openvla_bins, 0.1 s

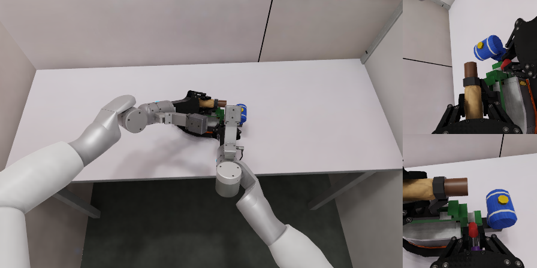R 80 -34 888, 6 -58 81, 100 5 -4, 14. L 17 -96 849, 76 -21 62, -4 93 37, 25. Camera 867, -1 -47 -88

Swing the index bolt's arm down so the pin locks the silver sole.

128 130 129 135 128 128 0 128 128 128 128 128 128 0
